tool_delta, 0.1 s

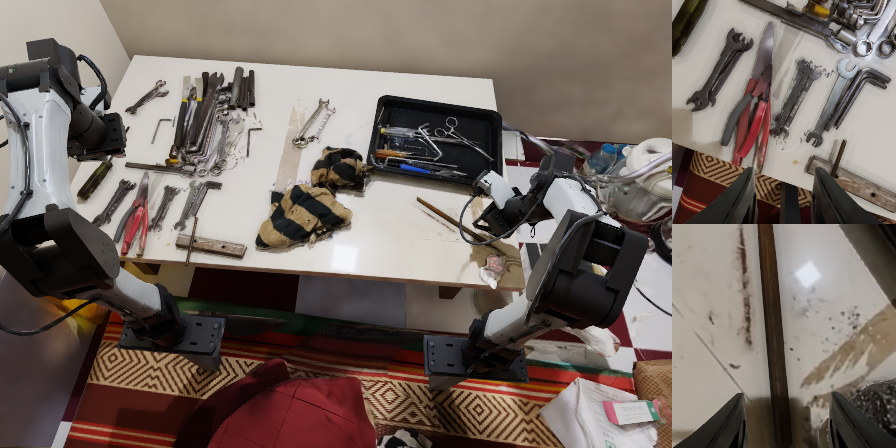R 351 789 458, -35 88 34, 68 -1 73, 42. L -425 616 497, -10 95 29, 96 2 26, 30. Camera 863, 1 87 49, 100 -2 0

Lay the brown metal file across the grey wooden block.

R497495514504502496499 L513497489500502495501
